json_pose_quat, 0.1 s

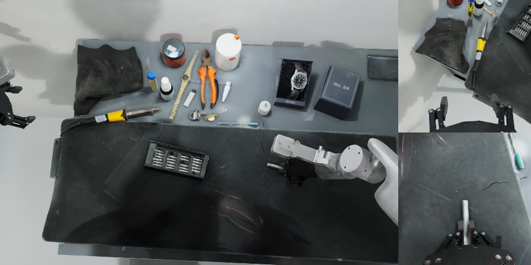R 377 -218 15, 11 49 -86, 97 -23 0, 8. L 460 393 202, 29 -50 -82, -87 -50 0, 70. Camera 142 -10 1208, 26 1 -97, 4 -100 0
{"right": {"position": [0.377, -0.218, 0.015], "rotation": [0.164, -0.756, -0.599, -0.206], "gripper": 0.008}, "left": {"position": [0.460, 0.393, 0.202], "rotation": [0.150, 0.826, -0.476, 0.263], "gripper": 0.070}}

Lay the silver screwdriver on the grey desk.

{"right": {"position": [0.378, -0.217, 0.018], "rotation": [0.161, -0.756, -0.600, -0.208], "gripper": 0.000}, "left": {"gripper": 0.071}}
